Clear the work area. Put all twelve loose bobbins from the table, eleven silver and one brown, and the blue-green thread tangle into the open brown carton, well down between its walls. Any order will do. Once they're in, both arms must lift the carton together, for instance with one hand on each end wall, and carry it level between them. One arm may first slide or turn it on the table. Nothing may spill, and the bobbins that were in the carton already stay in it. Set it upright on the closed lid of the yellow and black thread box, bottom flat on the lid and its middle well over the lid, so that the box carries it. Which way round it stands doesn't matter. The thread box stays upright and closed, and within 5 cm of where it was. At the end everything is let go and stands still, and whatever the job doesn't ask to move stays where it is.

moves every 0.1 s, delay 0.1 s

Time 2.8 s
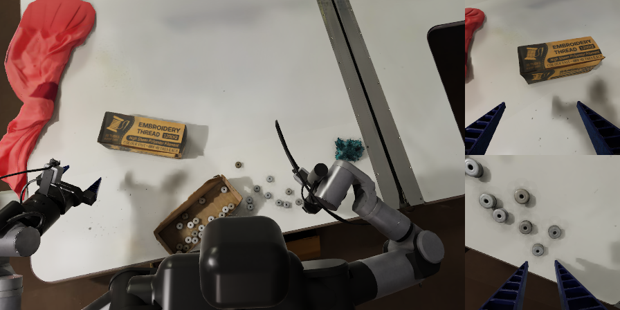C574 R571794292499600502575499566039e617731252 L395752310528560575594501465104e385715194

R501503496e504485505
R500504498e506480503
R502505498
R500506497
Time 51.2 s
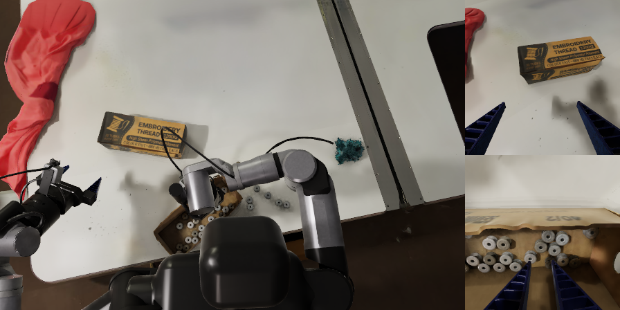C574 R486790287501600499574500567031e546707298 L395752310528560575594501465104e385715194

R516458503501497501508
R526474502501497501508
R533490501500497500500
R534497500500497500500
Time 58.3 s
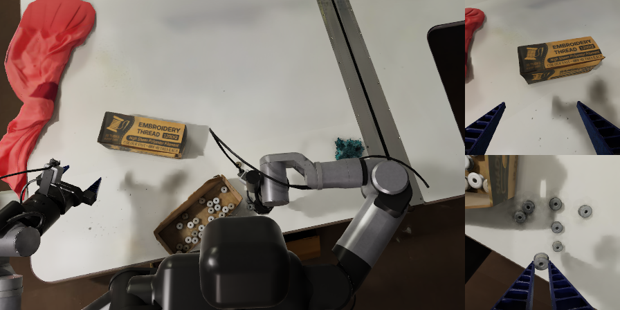C574 R529783291501600499562500578020e588703291 L395752310528560575594501465104e385715194

R465475504
R467484503
R465489503
R466495501
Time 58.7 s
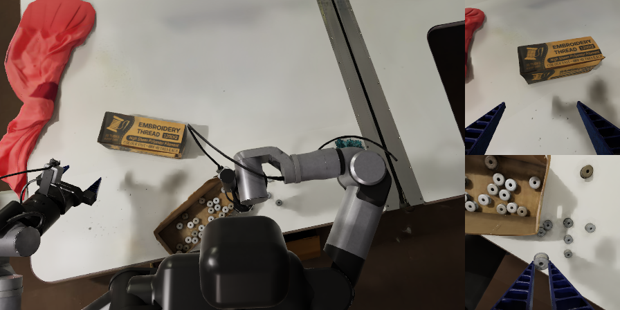C574 R514775291501600500562500579020e574700296 L395752310528560575594501465104e385715194

R465498502
R466500502
R466501502
R466501502
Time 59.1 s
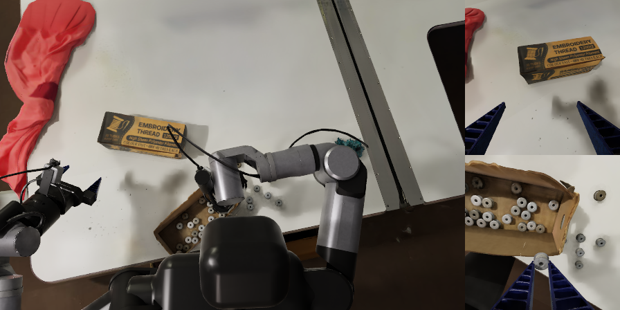C574 R499775291500600500562500579020e559700299 L395752310528560575594501465104e385715194

R466501502e465494500
R466502502e465494498
R466503502
R471513502
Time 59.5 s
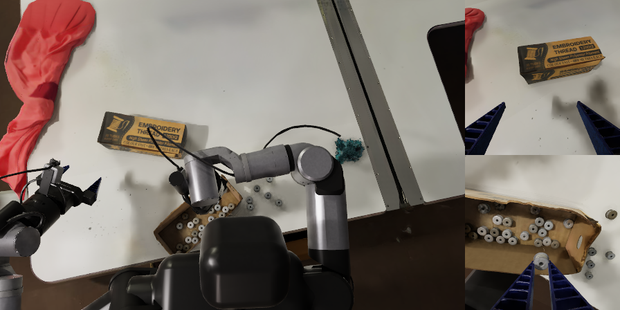C574 R485775290500600500562500579020e546700298 L395752310528560575594501465104e385715194

R475521502
R486527501
R494530501
R500529501
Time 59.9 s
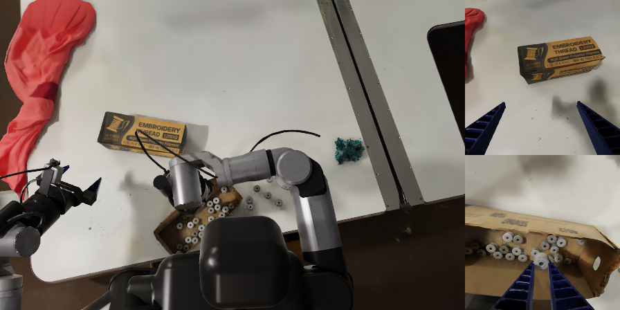C574 R478784291500600500562500579020e538704297 L395752310528560575594501465104e385715194

R501527500
R501523500
R501520499
R501513500
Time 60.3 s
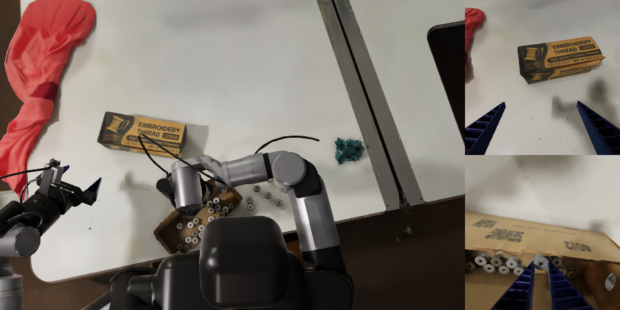C574 R478793290500600500562500578020e537709296 L395752310528560575594501465104e385715194

R501511500
R500511501
R501512500
R501508500
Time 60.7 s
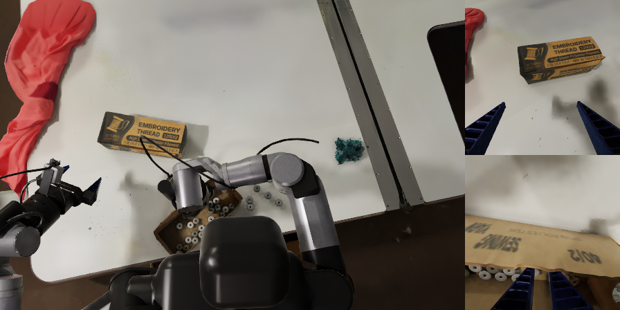C574 R478797291500600500562500578020e537711296 L395752310528560575594501465104e385715194

R500507500
R500508500
R501509500
R501507500
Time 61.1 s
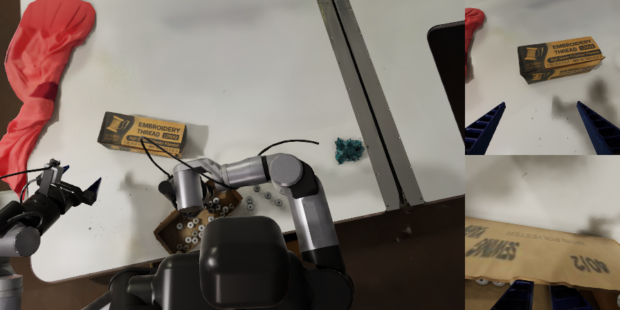C574 R478799290500600500562500578020e536712296 L395752310528560575594501465104e385715194

R500503500499500500514
R500500500499500500512
R500500500500500500508e499495500
Re499495500
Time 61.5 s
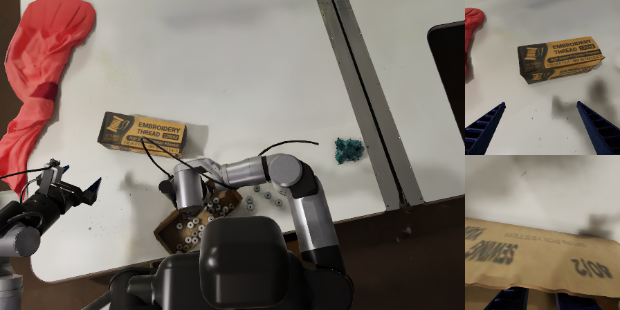C574 R478799290500600499562500579031e536712296 L395752310528560575594501465104e385715194

hold
hold
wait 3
R500487500
R500475500
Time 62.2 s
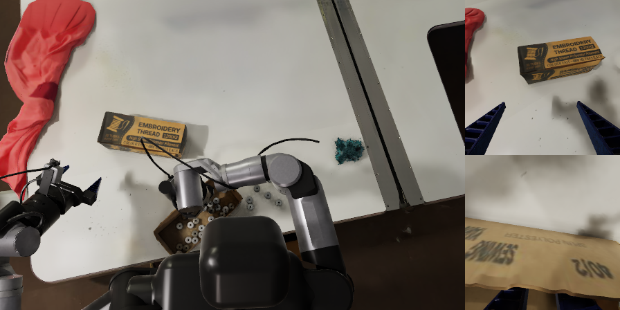C574 R478799290501600500562500579031e536710296 L395752310528560575594501465104e385715194

R499457501500501500500
R501447501
R510453502501502501507
R521465501501503501507
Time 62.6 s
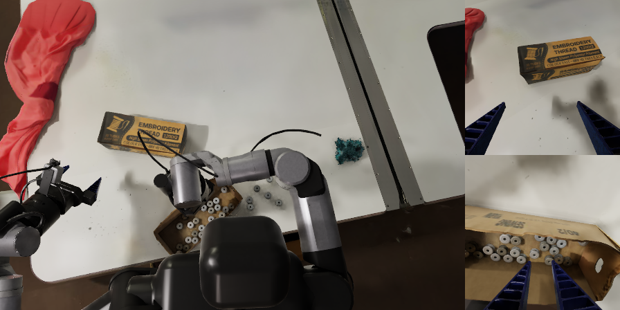C574 R480780291501600500564500577034e540701297 L395752310528560575594501465104e385715194

R530482501
R532492501500501500500
R534499499499502500500
R534500499
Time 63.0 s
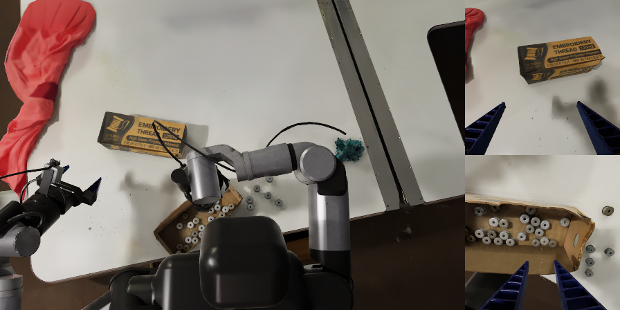C574 R494774292501600500566499575037e553696298 L395752310528560575594501465104e385715194

R534501499500502500500
R534501499
R534502499500502500500
R534503500
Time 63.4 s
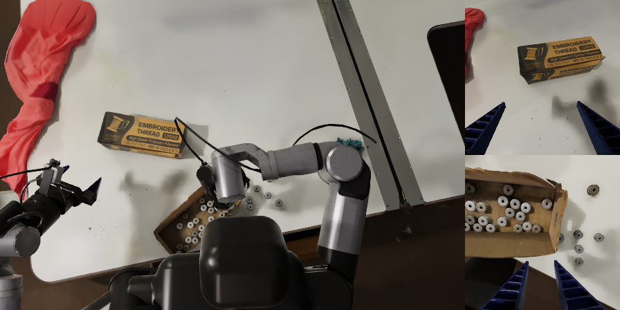C574 R506774293501600500568499573037e566696298 L395752310528560575594501465104e385715194

R533506500499502501500
R533509499
R532513499500502500500
R531517499
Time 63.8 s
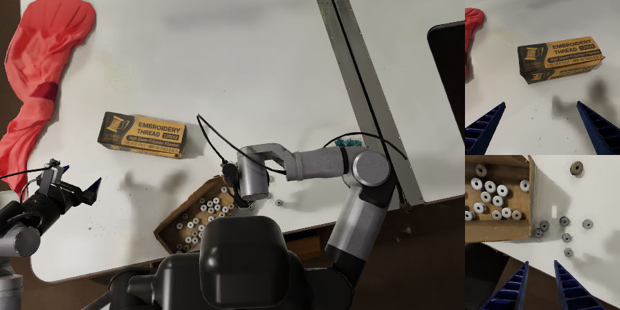C574 R522777294500600500571500571037e581697294 L395752310528560575594501465104e385715194

R529520499499502500500e527515489
R528522499e525517488
R524522498499502500500
R521522498
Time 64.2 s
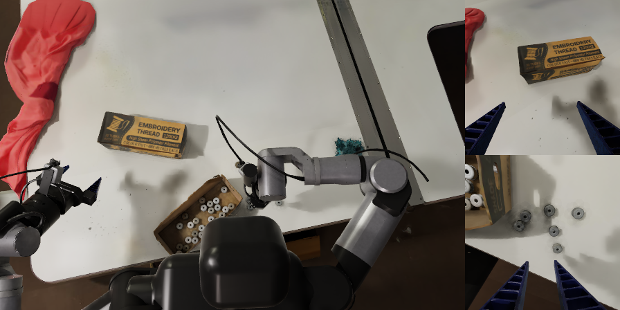C574 R533786294500600500573500569037e591702289 L395752310528560575594501465104e385715194

R518521498
R516519498500501499500
R509512498
R508510498
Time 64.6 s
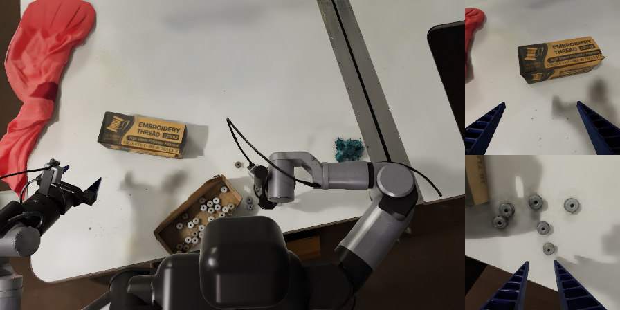C574 R539792294501600500573499568037e596704286 L395752310528560575594501465104e385715194

R509511500499501500500
R508510499
R506508500
R505508500
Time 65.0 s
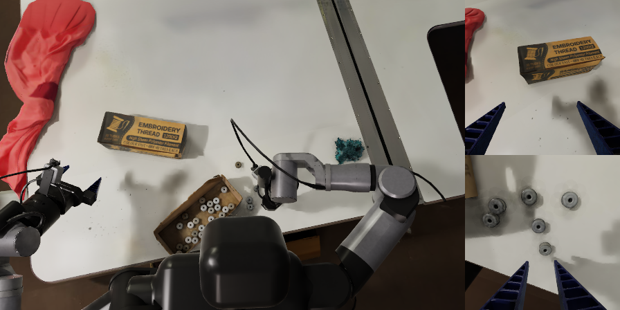C574 R541796294501600499574500567037e598706285 L395752310528560575594501465104e385715194

R506508500
R504506500
R503507500500501500500
R503508500
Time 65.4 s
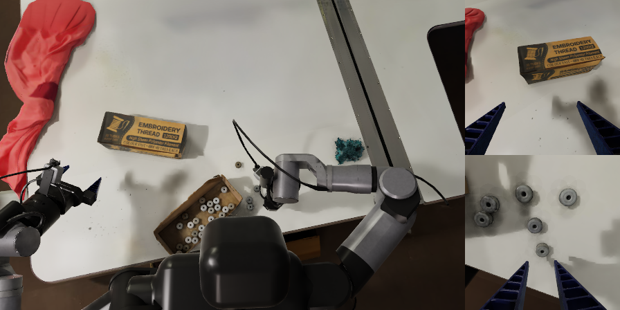C574 R543798295501600500574500567037e599707285 L395752310528560575594501465104e385715194

R504508500
R503506500
R502503500
hold
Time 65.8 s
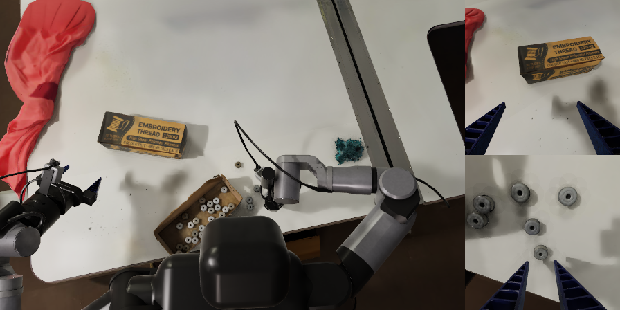C574 R543800294501600499574500567037e599708284 L395752310528560575594501465104e385715194

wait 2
R500507500
R500513500
R500514498500500500493
R500512498500500500493
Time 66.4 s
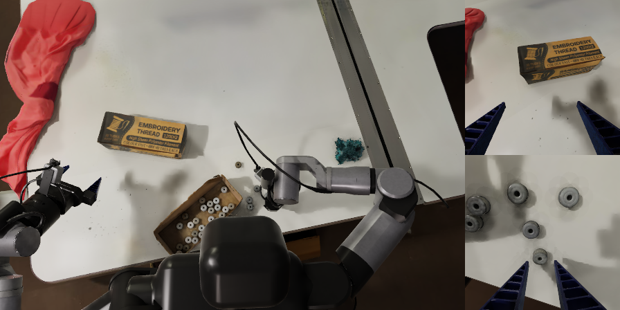C574 R544803295501600500574500567036e599709284 L395752310528560575594501465104e385715194

R500507499500500500475
R500503499499501500478
R499499500500501500488
R499498500500500500490
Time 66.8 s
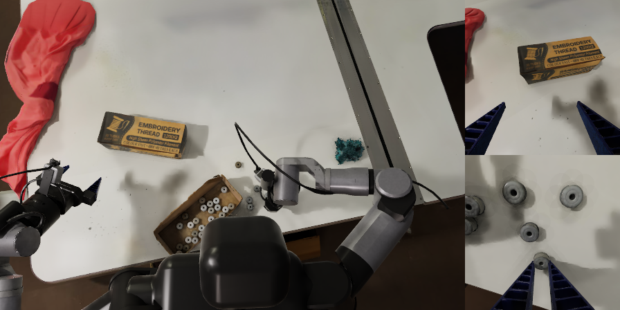C574 R544805295501600500575500566020e599710284 L395752310528560575594501465104e385715194

R499489500500499500490
R499480500500499500490
R499485502
R499494502
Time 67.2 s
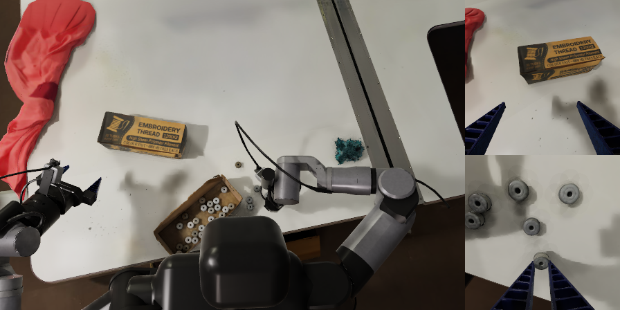C574 R544800294501600499575500567020e599708284 L395752310528560575594501465104e385715194

hold
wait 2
R490490500
R480482498
R466472497
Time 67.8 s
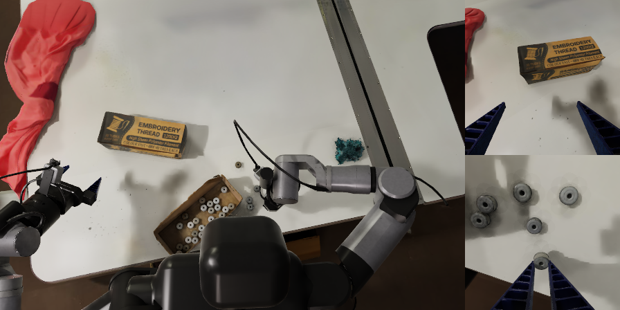C574 R541798294501600499575500566020e597707286 L395752310528560575594501465104e385715194

R459466496
R454462498
R455462499
R460469499
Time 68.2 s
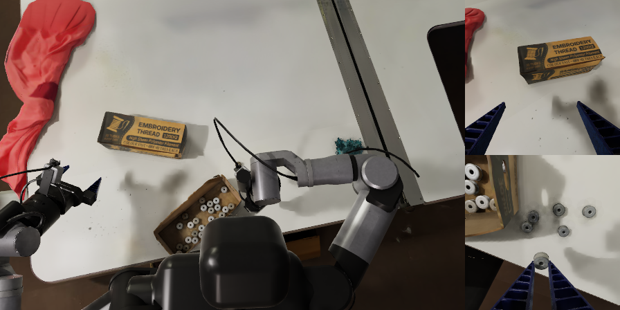C574 R523782291501600499574500567020e583702293 L395752310528560575594501465104e385715194

R465476499e468493512
R467485498
R465490497
R465495497
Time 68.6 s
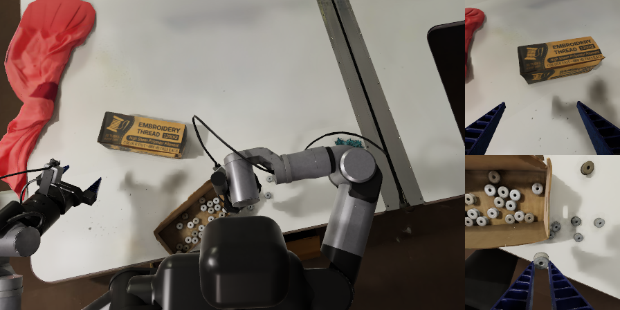C574 R509775289501600499574500567020e568700298 L395752310528560575594501465104e385715194

R465498497
R465500497
R466501497
R466502497
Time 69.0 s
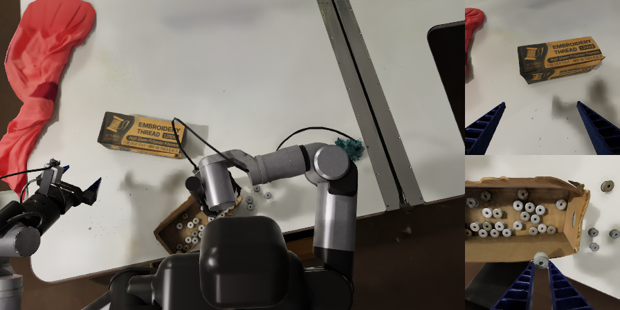C574 R494775286500600499574500567020e554700299 L395752310528560575594501465104e385715194

R466503497
R470512498
R474520499
R485527499
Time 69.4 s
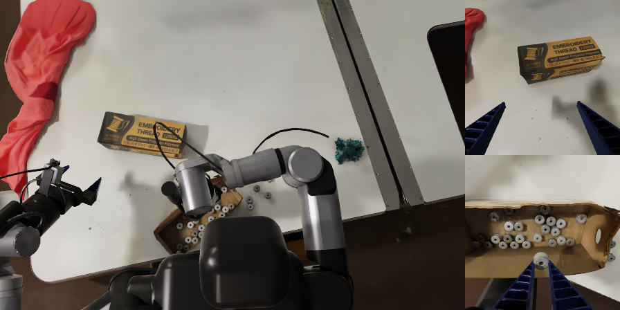C574 R481779285501600500574500567020e542702298 L395752310528560575594501465104e385715194

R494530499
R500529499e497511500
R500526499
R501522500
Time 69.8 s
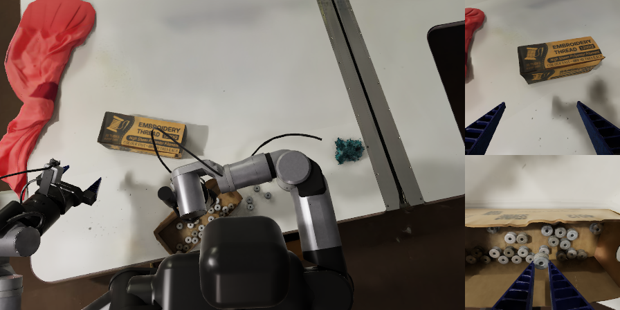C574 R480788285500600500574500567020e538706297 L395752310528560575594501465104e385715194

R501520499
R500513499
R500511499
R500511500
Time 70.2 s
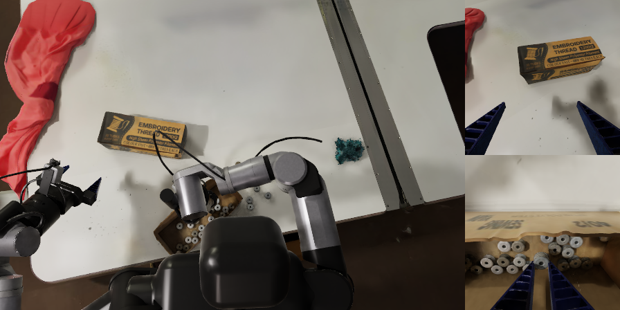C574 R480795285501600500574500567020e538709297 L395752310528560575594501465104e385715194

R501511499
R500506499
R500506499
R499508500
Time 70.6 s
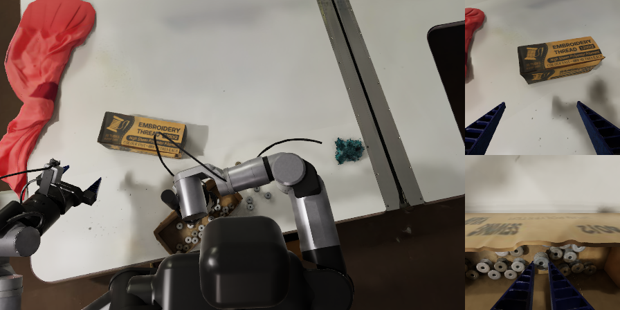C574 R480798285501600500574500567020e538711297 L395752310528560575594501465104e385715194

R500510499
R500507499
R500502499500501500514
R500499500500501500512
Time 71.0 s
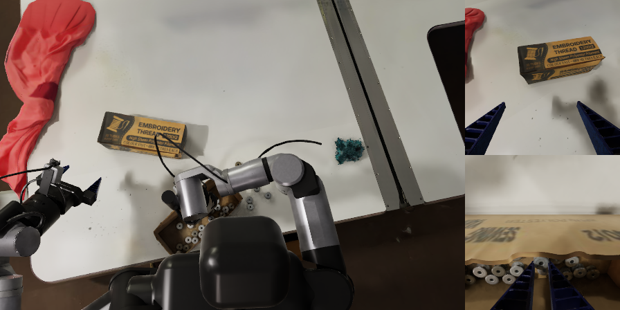C574 R480800285501600500575500567023e538712296 L395752310528560575594501465104e385715194

R500499500500500500508
hold
hold
hold
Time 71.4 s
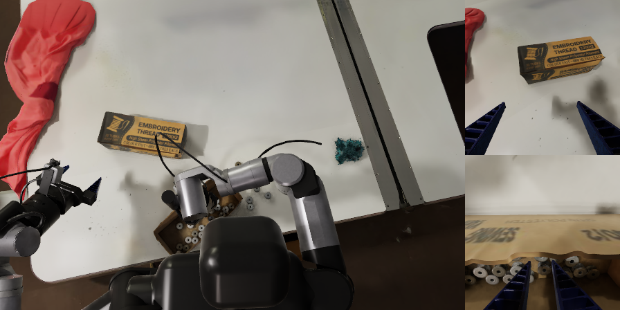C574 R480800285501600500575500566031e538711297 L395752310528560575594501465104e385715194

R500486500
R500474500
R499457502
R500447501
R509454508501500501507
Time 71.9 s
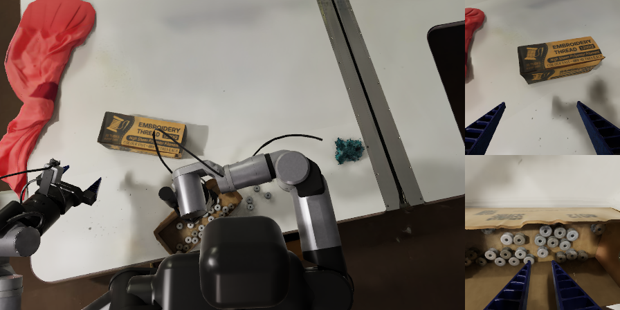C574 R480784284501600499575500567031e541705297 L395752310528560575594501465104e385715194

R520467512500500501507
R528483514
R528494515
R531500514
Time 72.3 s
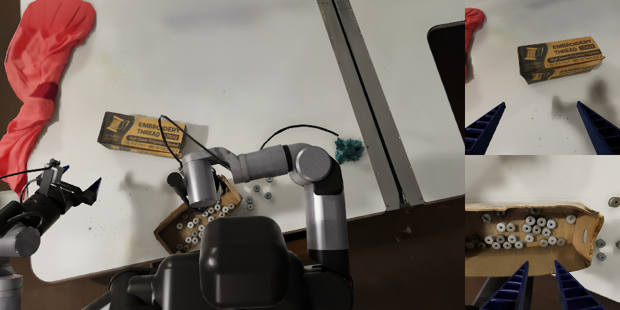C574 R489775290500600500575500567037e549699298 L395752310528560575594501465104e385715194

R532501514
R532501514
R531502514
R531502515
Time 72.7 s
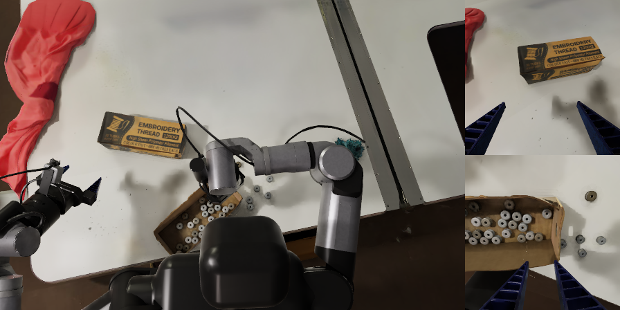C574 R503774298500600499574500567037e563698298 L395752310528560575594501465104e385715194

R531502515
R531503515
R531505515
R531510514
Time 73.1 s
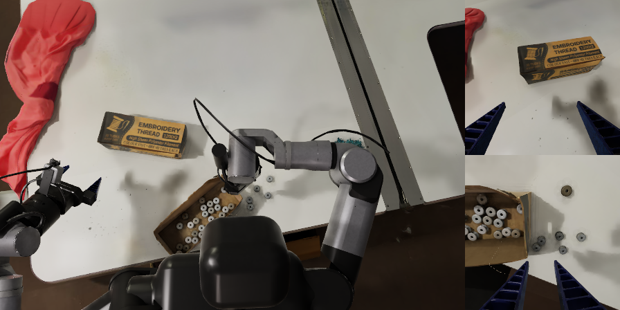C574 R514775304500600499574500567037e573699297 L395752310528560575594501465104e385715194

R530514513
R528520511
R526523511
R522525509
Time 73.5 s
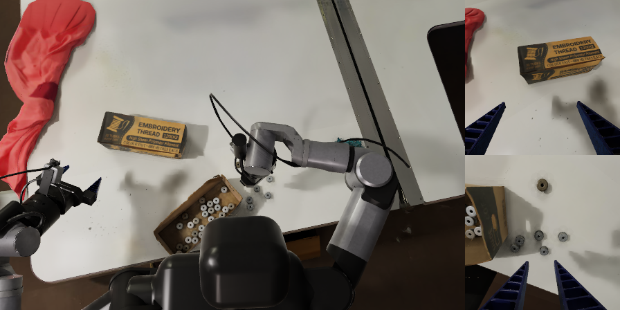C574 R525780310500600500574500567037e582701294 L395752310528560575594501465104e385715194

R518526508
R515525506
R513523505
R508514502
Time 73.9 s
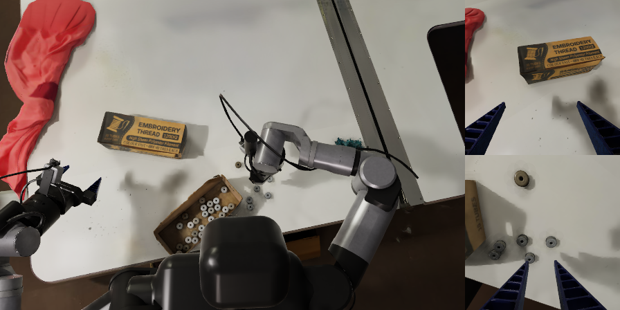C574 R532791314500600500574500567037e586706292 L395752310528560575594501465104e385715194

R507512501
R506513503
R506512502
R505511501
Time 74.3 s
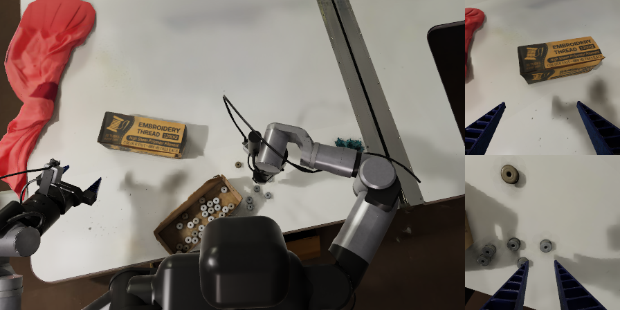C574 R535795315500600499574500567037e587708292 L395752310528560575594501465104e385715194

R504511501
R504510500
R503507500
R502508500
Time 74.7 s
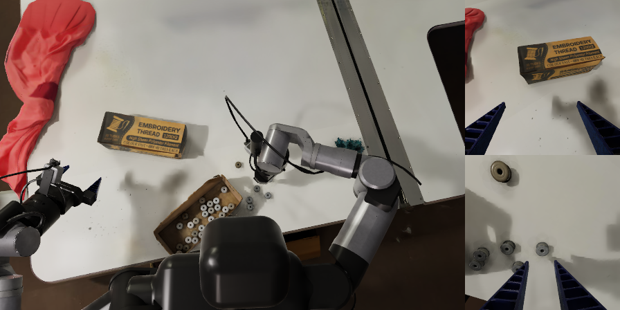C574 R536797316500600499574500567037e588709292 L395752310528560575594501465104e385715194

R502509500
R502510500
R502507500
R502504499
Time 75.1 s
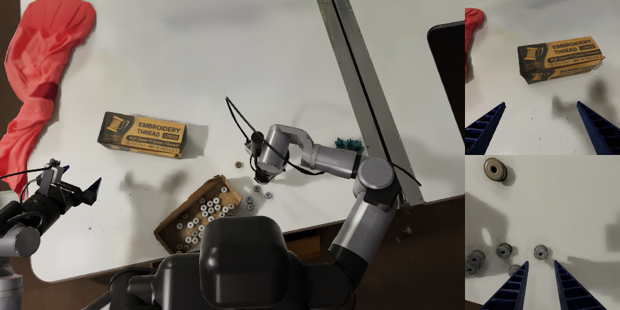C574 R536800316500600499575500567037e588710291 L395752310528560575594501465104e385715194

R501503499
R501503499
R501503499
R501502499
R501502499
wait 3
R500507500
R500512500
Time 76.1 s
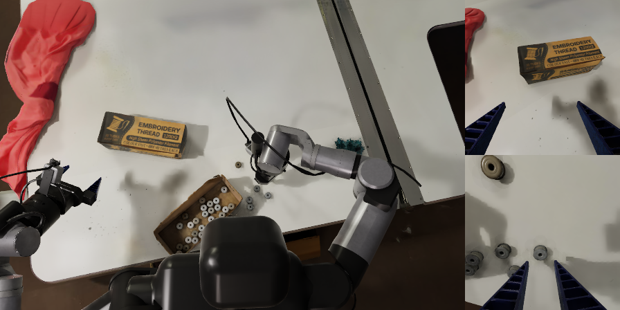C574 R536801316500600499575500567037e588711291 L395752310528560575594501465104e385715194

R500514499500500500493
R500512500500500500493
R500507499500500500475
R500502500500500500478
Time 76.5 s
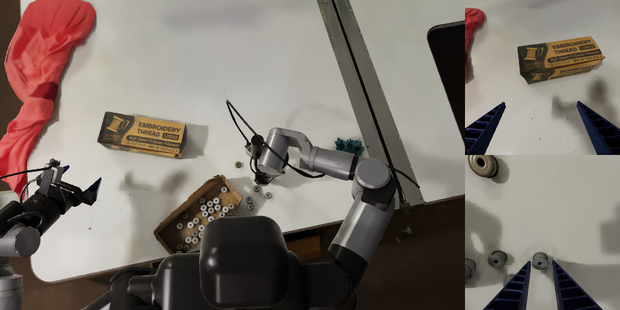C574 R537806316500600500575500567021e587713291 L395752310528560575594501465104e385715194

R500499500500500500488
R500498500500500500490
R499488500500500500490
R499479500500500500490
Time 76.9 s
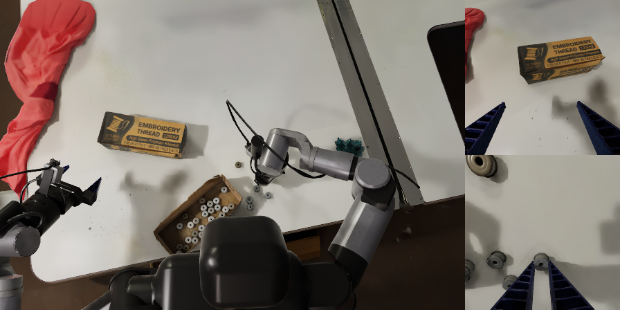C574 R537804315501600499575500567020e588713291 L395752310528560575594501465104e385715194

R498483503
R499494502
hold
hold
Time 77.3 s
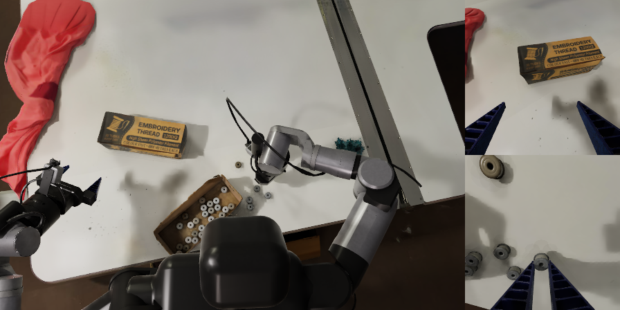C574 R537800316500600500574500567021e587710292 L395752310528560575594501465104e385715194

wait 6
R491490497
R483481494
R469469491
R463462487
R459459487
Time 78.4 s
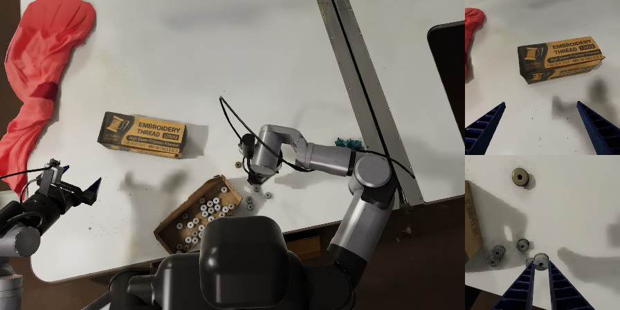C574 R526789311501600499575500566021e582706294 L395752310528560575594501465104e385715194

R461460488
R464470490
R468480491
R469490490
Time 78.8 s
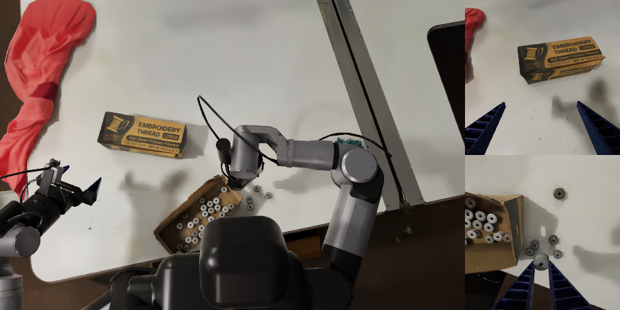C574 R512776305501600499575500566021e570700297 L395752310528560575594501465104e385715194

R467494489
R467498488
R467500489
R468507490
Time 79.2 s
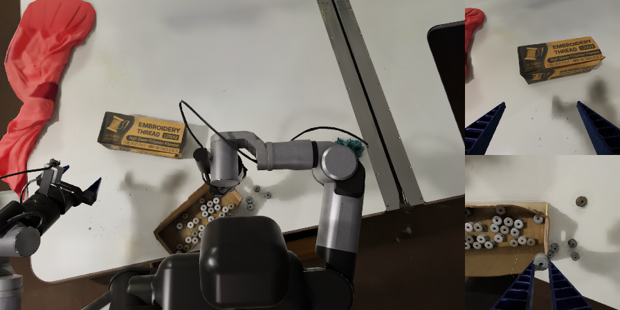C574 R498775300500600500575500567021e559700299 L395752310528560575594501465104e385715194

R470513490
R480522494
R488527497
R496528498
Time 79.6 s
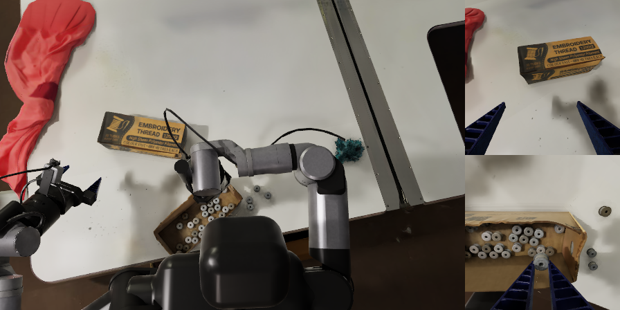C574 R489782297500600500574500567021e550703299 L395752310528560575594501465104e385715194

R500526498
R501524499
R501521499
R500514499
